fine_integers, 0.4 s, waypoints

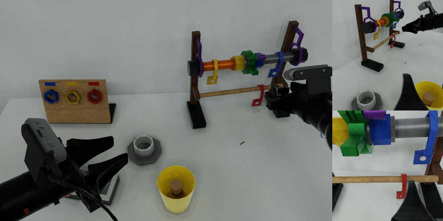R 510 -237 132, 94 12 -32, 12 -99 -1, 41. L 288 133 202, 61 -78 -17, -79 -61 0, 39. Camera 10 33 579, 70 2 -71, -1 -100 -4
50981,-23678,13190,-24893,-1455,-17773,4089,28828,13275,20158,18378,-8977,15510,3901

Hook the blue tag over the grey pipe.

47537,-24246,14709,-24833,-1474,-17938,4198,28833,13278,20169,18368,-8983,15531,4042
